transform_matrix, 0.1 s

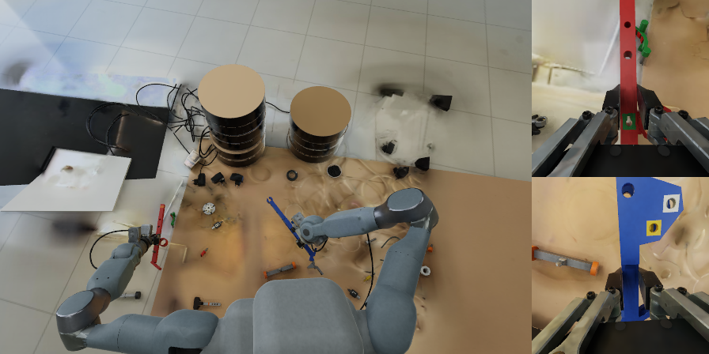R 323 -127 143, 0 0 -100, 55 -84 0, 18. L 412 551 97, 46 -6 -88, -5 -100 5, 18. Camera 66 52 1517, 40 -2 -92, -5 -100 0
right matrix: 0.836 0.549 0.000 0.323 0.549 -0.836 0.000 -0.127 0.000 0.000 -1.000 0.143; gripper: 0.018
left matrix: 0.886 -0.047 0.462 0.412 -0.020 -0.998 -0.063 0.551 0.464 0.046 -0.885 0.097; gripper: 0.018

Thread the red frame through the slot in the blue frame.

right matrix: 0.835 0.550 0.001 0.323 0.550 -0.835 0.001 -0.127 0.001 -0.001 -1.000 0.143; gripper: 0.000
left matrix: 0.871 -0.267 0.413 0.422 -0.186 -0.956 -0.225 0.427 0.455 0.119 -0.882 0.089; gripper: 0.000
